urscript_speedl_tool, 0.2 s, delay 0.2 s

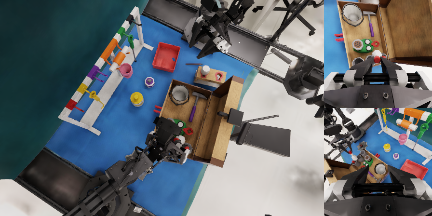R 120 584 363, -66 59 -46, -37 28 89, 54. L 56 712 62, 47 80 38, 84 -28 -47, 18. Camera 891, 0 97 25, 100 0 0

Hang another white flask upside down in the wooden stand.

speedl(in_tool([0.002, -0.055, 0.106, 0.12, 0.18, 0.09]), a=5) # right
rq_move(50) # right
speedl(in_tool([0.039, -0.018, 0.003, -0.15, 0.37, -0.61]), a=5) # left
rq_move(243) # left
